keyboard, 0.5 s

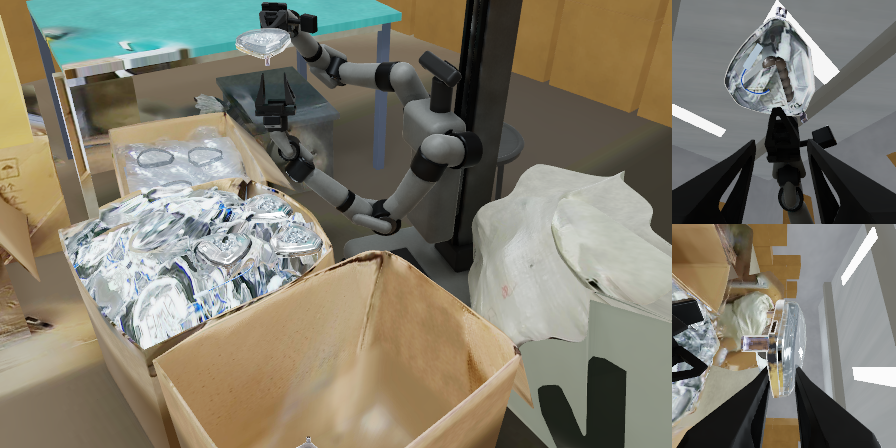R -168 525 1599, -13 2 -99, -1 -100 -1, 24. L -157 629 1576, -3 -99 17, 100 -3 -1, 52. Camera 1514, 0 56 83, 100 0 0

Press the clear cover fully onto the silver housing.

R> a2 r2 w1 e2 x24 L> a15 f14 w25 k16 q12 j1
